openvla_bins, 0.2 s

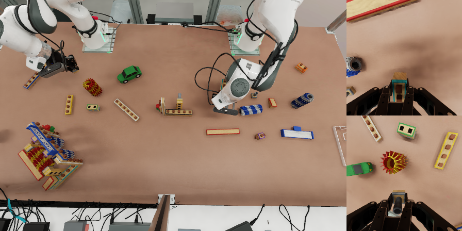R -550 -259 904, 18 13 97, -92 36 12, 31. L 287 -90 961, 10 6 99, -98 -19 11, 32. Camera 935, 0 -32 -95

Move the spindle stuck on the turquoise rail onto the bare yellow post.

112 139 134 131 122 136 1 128 128 128 128 128 128 0
